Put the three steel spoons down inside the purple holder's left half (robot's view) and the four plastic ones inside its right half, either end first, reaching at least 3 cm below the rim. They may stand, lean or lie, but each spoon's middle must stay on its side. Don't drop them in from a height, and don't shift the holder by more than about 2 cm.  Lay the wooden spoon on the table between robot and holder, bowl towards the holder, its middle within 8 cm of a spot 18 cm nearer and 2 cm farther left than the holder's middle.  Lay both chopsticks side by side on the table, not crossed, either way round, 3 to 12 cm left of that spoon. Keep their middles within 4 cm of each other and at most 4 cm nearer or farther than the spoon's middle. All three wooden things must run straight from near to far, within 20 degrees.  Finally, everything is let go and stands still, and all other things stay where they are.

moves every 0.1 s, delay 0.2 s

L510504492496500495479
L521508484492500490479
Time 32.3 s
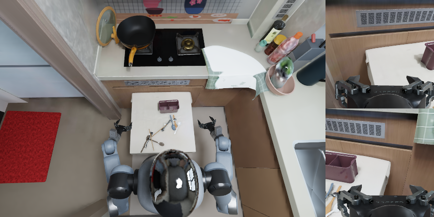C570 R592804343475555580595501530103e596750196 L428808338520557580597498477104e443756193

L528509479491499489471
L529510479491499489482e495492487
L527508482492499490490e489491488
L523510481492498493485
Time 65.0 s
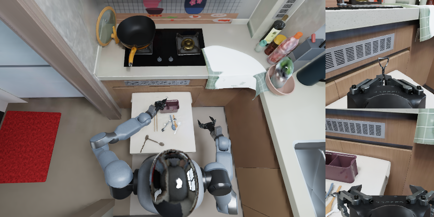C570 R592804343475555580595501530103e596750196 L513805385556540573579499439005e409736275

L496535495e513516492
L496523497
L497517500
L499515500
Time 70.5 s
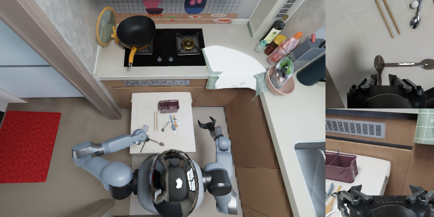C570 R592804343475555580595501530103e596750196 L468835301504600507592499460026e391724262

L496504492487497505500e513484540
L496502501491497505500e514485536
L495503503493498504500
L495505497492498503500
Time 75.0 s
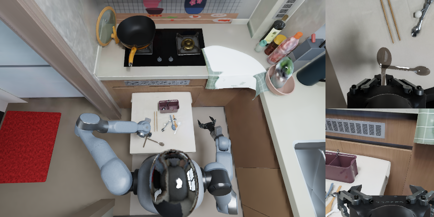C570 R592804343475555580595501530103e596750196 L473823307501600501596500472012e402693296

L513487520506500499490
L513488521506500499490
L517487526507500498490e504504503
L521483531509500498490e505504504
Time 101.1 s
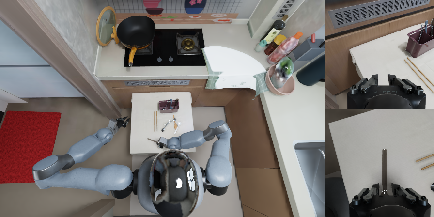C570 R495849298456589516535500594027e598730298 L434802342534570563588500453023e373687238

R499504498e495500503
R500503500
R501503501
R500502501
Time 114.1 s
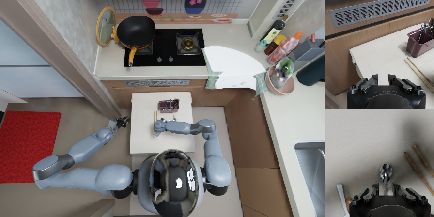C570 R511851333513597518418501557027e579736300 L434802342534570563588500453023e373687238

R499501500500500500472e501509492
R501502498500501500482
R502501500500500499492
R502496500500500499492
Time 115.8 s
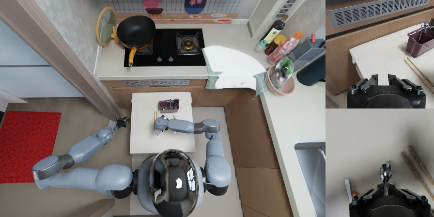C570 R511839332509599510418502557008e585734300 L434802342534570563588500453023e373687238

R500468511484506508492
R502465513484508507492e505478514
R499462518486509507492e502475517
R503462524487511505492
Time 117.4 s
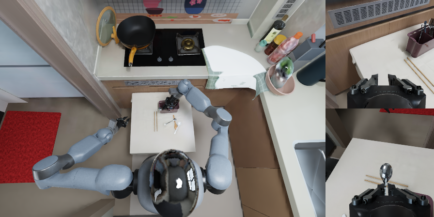C570 R506799362446579471469514594008e593717309 L434802342534570563588500453023e373687238

R496497518501518506492
R496498518502518506492
R497500515503518506492
R497500513503518505492
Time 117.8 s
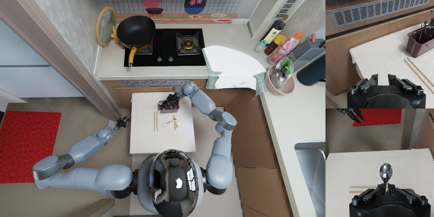C570 R506798370435575487492511599008e599720304 L434802342534570563588500453023e373687238

R497501511503518504492
R495501511503518504492
R496503508503518504492
R497503507504518504492
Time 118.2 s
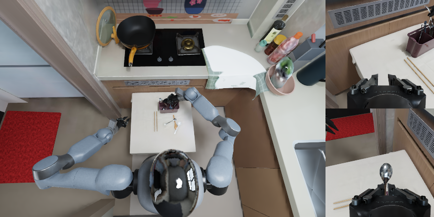C570 R505798378430570512523506597008e606727295 L434802342534570563588500453023e373687238

R497504505504518504492
R496504504504518503492
R497505503504518502492
R495504502504518503492
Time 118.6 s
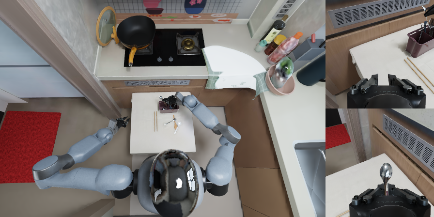C570 R505800382433565535548502587008e608736285 L434802342534570563588500453023e373687238

R496518499502513502492
R497531496501507501492e492511491
R501524499501504500492e498502498
R504527498
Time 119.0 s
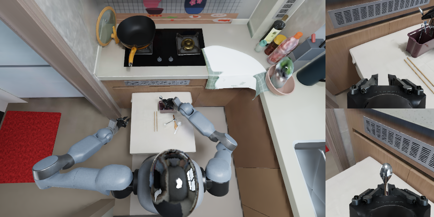C570 R504803383440562551565500576008e606744276 L434802342534570563588500453023e373687238

R503529499
R504535497
R503522498
R503517499
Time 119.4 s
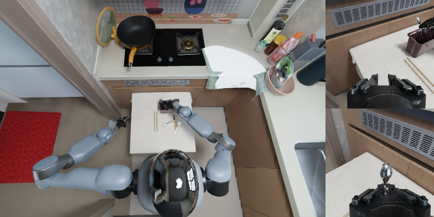C570 R505815382442561554568499574008e604746275 L434802342534570563588500453023e373687238

R501516500
R501518498
R502515498
R502512499
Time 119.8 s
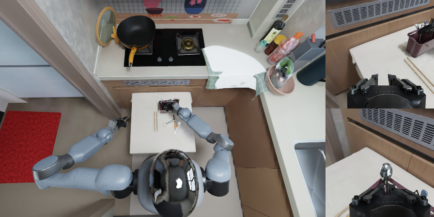C570 R505822382442561554568499573008e602747275 L434802342534570563588500453023e373687238

R500511499
R500510499
R500509499
R501509499
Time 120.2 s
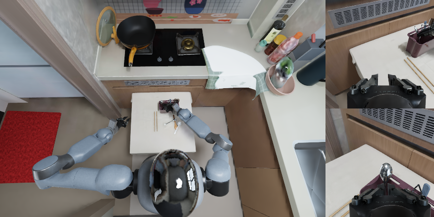C570 R506826382442561554568499573008e601748275 L434802342534570563588500453023e373687238

R500507499
R500505498
R500503499
hold
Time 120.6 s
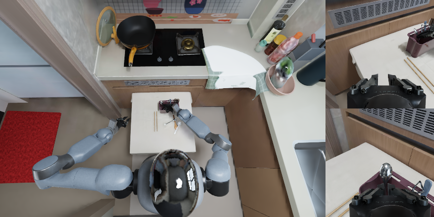C570 R506829382442561554568500573008e600748275 L434802342534570563588500453023e373687238

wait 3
R500500499500500500514
R500499499500500500513
R514486487498496499511
R527473475497492497500
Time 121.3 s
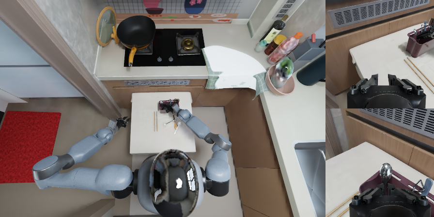C570 R506829381442561554568500573013e601748275 L434802342534570563588500453023e373687238

R533477474497489495500
R523485474497487496500
R522492478497488495500
R525501479497487494506
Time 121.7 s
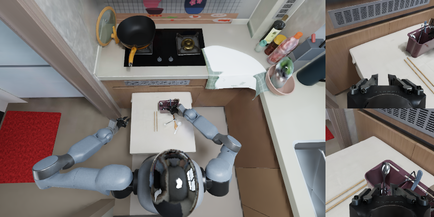C570 R516823372439567543558501581020e612741273 L434802342534570563588500453023e373687238

R524505478497485493506
R520507485498490495500
R518509489498489494500
R517514485497485492500
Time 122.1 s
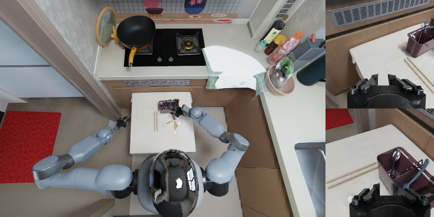C570 R525824363438573528542500591025e620734275 L434802342534570563588500453023e373687238

R519514490498484490500
R517514491498483490500
R510513493499483491500
R508512496499483491500
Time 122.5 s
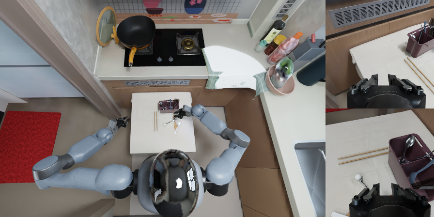C570 R531829356442581512521501598025e620730280 L434802342534570563588500453023e373687238

R507511496500483490500
R506508499501484491500e484497518
R503504500500490495500e490500510
R502505501500490494500
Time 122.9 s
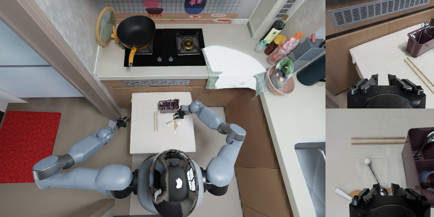C570 R534834353453588497495500600025e615727288 L434802342534570563588500453023e373687238

R504506500502486492500
R499502501502490495500
R501503501501490495500
R503505500502485492500
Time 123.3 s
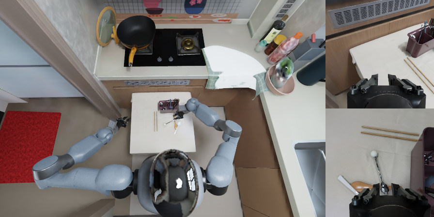C570 R534836353461592491479500598025e610726293 L434802342534570563588500453023e373687238

R499504501504483491500
R499505501504483492500
R500503500502490495500
hold
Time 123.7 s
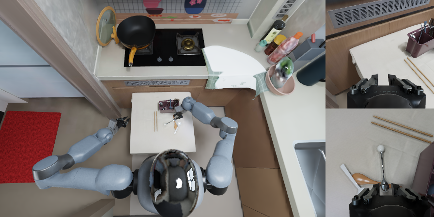C570 R534838352474596488458500591025e604724298 L434802342534570563588500453023e373687238

R502499502
R501499502
R501499502
hold
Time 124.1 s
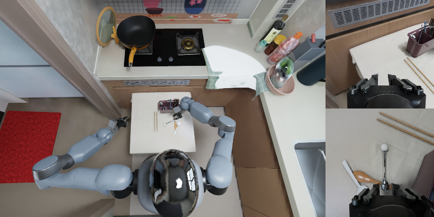C570 R534839352478597487453501588025e602724300 L434802342534570563588500453023e373687238

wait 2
R493512495
R485524491
R486523488
R493518493
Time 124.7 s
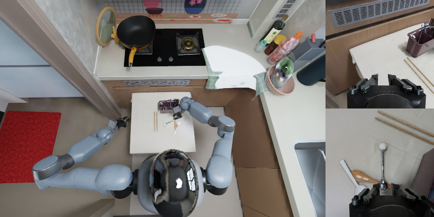C570 R533841352478597488453500588025e601725300 L434802342534570563588500453023e373687238

R497516499
R496515497
R497512497
R499507499
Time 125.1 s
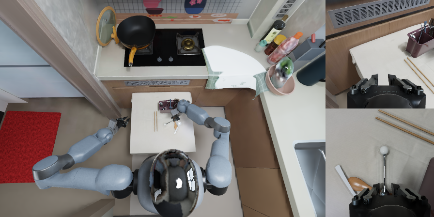C570 R529848350478597488453501588025e596728300 L434802342534570563588500453023e373687238

R498504498
R499502498500500501474
R498502498500499501474
R499501499500500501484
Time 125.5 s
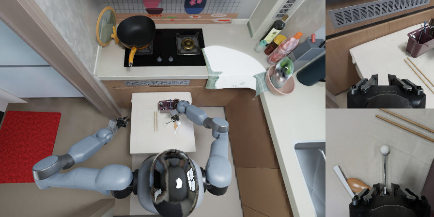C570 R529851350478597488453501588021e595730300 L434802342534570563588500453023e373687238

R500501500500500500495
R499496499500500500495
R499491499500500500495
R499474500
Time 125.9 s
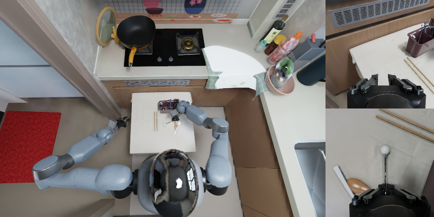C570 R529851349478597488453500588005e595729299 L434802342534570563588500453023e373687238

R499459502
R496469503
R495488501
R497499498
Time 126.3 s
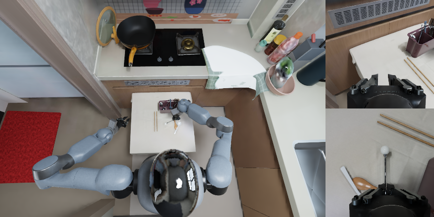C570 R530843349479597487454501589005e600726300 L434802342534570563588500453023e373687238

R499500498
R499500498
R499500498
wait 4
R500487501502494496495
R500475503505488492495
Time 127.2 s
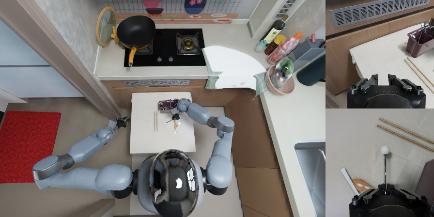C570 R529840349478597488453500588005e601724300 L434802342534570563588500453023e373687238

R494466509508485491495
R493467509508484491495
R491469510508484491495
R491470513509485492495
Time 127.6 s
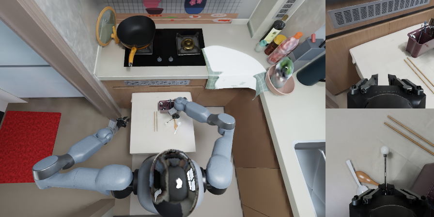C570 R529831350491599492439501580005e600719304 L434802342534570563588500453023e373687238

R490471515509485493495
R490473516509484492495
R488474517510484493495
R488475518510485494495
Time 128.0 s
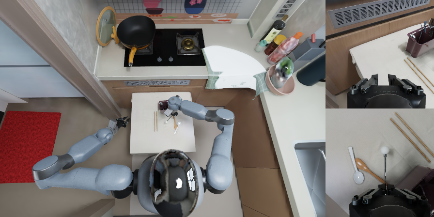C570 R527820355504600503424501565005e597711310 L434802342534570563588500453023e373687238

R489477519510485494495
R488478520511485494495
R488480519511485495495
R488481519511485496495
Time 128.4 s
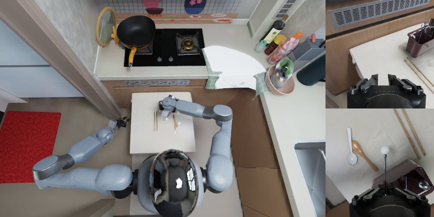C570 R522810363511598519412501547005e592705314 L434802342534570563588500453023e373687238

R487483520512484497495
R486484520512484497495
R487487518511485497495e496487504
R487488519511485498495
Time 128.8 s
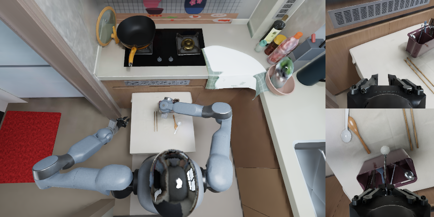C570 R518803370510592537404500526005e590700316 L434802342534570563588500453023e373687238

R489490518512485499495
R490492517512485499495
R492495515512486500496
R491496514512485501496
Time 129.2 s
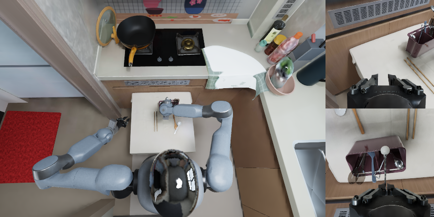C570 R513799378503584554400500505005e590696317 L434802342534570563588500453023e373687238

R494500512512485501496
R495501511512486501496
R496504508511486502496
R496507505510486503496e514510492
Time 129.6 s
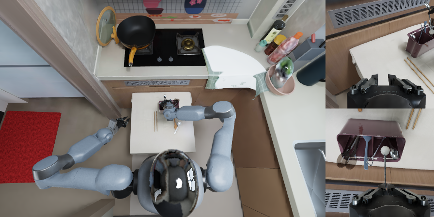C570 R510798383490575566401500485005e593695316 L434802342534570563588500453023e373687238

R500521502507491502496e508519492
R502534500504496501496
R502527499
R502525500
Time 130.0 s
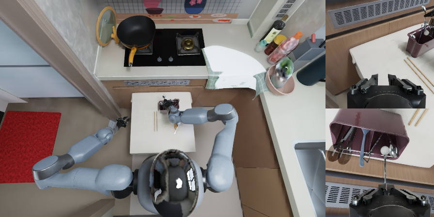C570 R508804384475564573406500467005e597700314 L434802342534570563588500453023e373687238

R500525502
R501529499
R501517501
R501512502
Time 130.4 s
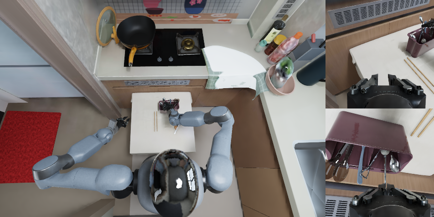C570 R508815383474564573406500466005e594707313 L434802342534570563588500453023e373687238

R499512502
R500514500
R500511501
R500508502e500509496
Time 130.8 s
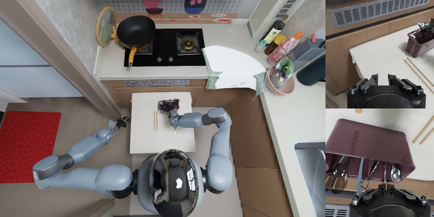C570 R509821383474564573406500467005e592711312 L434802342534570563588500453023e373687238

R499507501e501509496
R500507501
R501507502
R499506502
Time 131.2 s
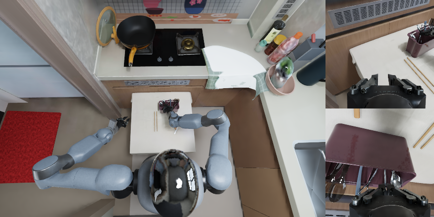C570 R509825382474564573406500466005e591715310 L434802342534570563588500453023e373687238

R498504501
R499501502
hold
hold
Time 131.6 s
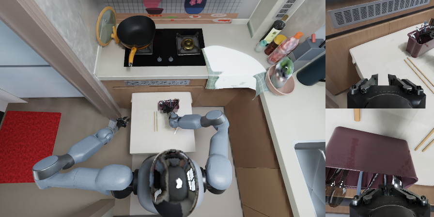C570 R509827383475563573406501467005e590716310 L434802342534570563588500453023e373687238

hold
R499499501500499500514
R499499500500499500513
R507487484498502499510
R515474468496504499500
R513478460493504499500
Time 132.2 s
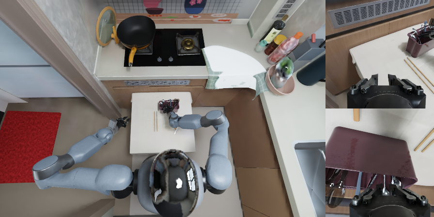C570 R510826382475564573406501467015e591715310 L434802342534570563588500453023e373687238

R510488460492505499500
R510492464492506499500
R512496466492506499506
R513499467492506499506e515502492
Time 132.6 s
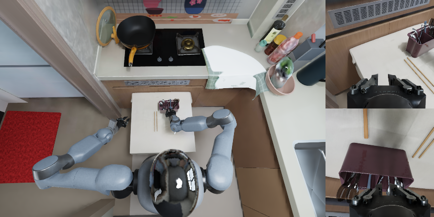C570 R517820368483571569403501475016e599710309 L434802342534570563588500453023e373687238

R513501467492506499500e515504491
R513505466491506500500
R513507466491506500500
R515508467492507499500
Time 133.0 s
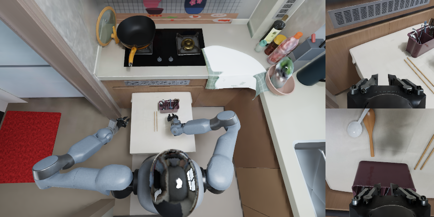C570 R523820356491578561401501484021e604710307 L434802342534570563588500453023e373687238

R514510467490508500506
R514512467489509500506
R511509477492507500505
R508510479490508501500
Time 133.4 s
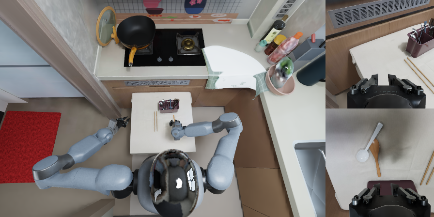C570 R530825343498586551400500496024e608711304 L434802342534570563588500453023e373687238

R511511479488510501500
R508507489493507500500
R507507491492507500500e504507493
R506509489489510501500e505508493
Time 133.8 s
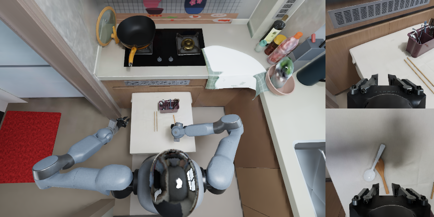C570 R534829334503592538400500507028e609713302 L434802342534570563588500453023e373687238

R506506494493508501500
R505506496492508502500
R505508493489509503500
R504505500493507502500
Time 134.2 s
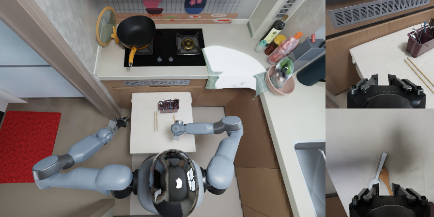C570 R536832330505597525402500518028e610715300 L434802342534570563588500453023e373687238

R504505499493507502500
R502506496491509503500
R503504500493508502500
R502505501494506502500
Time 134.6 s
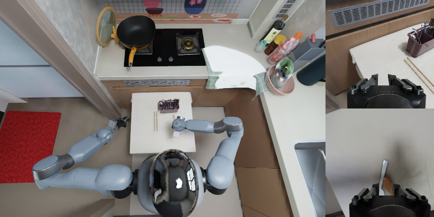C570 R537835328504599512404500529028e611716299 L434802342534570563588500453023e373687238

R501506499493507503500
R501507500493508503500
R501504501496504502500
R501502502
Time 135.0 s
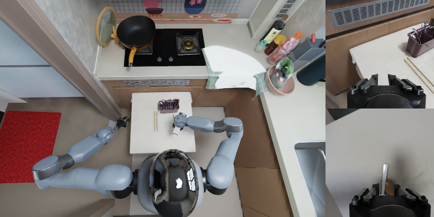C570 R538837327501600501408500539028e611718298 L434802342534570563588500453023e373687238

hold
hold
hold
R496513494500503500500
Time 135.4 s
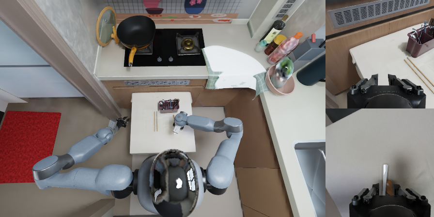C570 R538838327500600499409500541028e611719298 L434802342534570563588500453023e373687238

R494526488500505500500
R494524487499503500500
R499518495
R500516502
R501515500
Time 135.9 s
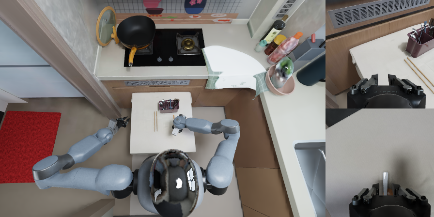C570 R536846324500600498411500545028e609723296 L434802342534570563588500453023e373687238

R501511499
R500506500
R500504500
R500502500500500500472
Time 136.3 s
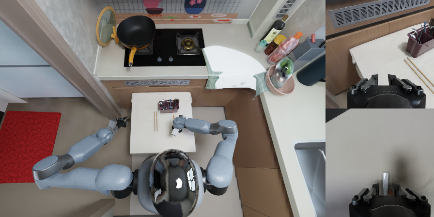C570 R536850324500600498411500545028e607725296 L434802342534570563588500453023e373687238

R499501500500500500472
R499500500500500500482
R499500500500500500491
R499495500500500500491
